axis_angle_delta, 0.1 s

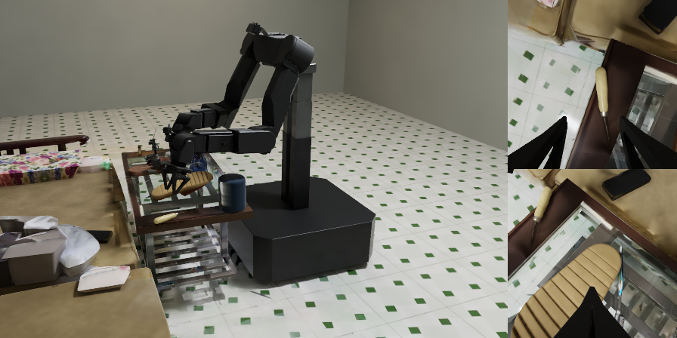R 601 114 154, 46 37 -81, 62 -78 -1, 0. L 659 362 128, 33 9 -94, 31 -95 2, 54. Base. Camera 947 1979 794, -33 -88 -34, -94 35 0

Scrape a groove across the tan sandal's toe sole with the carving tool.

right position: 1.4 0.0 -1.7; rotation: -0.64 0.61 0.46 2.0; gripper: 0.0
left position: 1.9 -0.3 -1.7; rotation: -0.32 0.86 0.40 4.6; gripper: 5.5
base: 0.0 0.0 0.0
